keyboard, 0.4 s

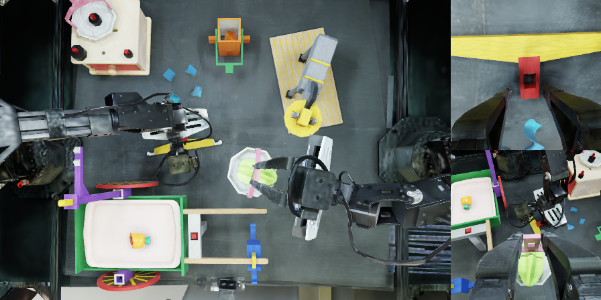R 48 550 -25, -85 50 16, 19 1 98, 18. L -119 840 89, 0 100 0, -98 0 -18, 35. Camera 852, -1 100 3, 100 1 0

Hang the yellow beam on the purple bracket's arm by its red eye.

R> x13 L> a1 r8 k7 l1
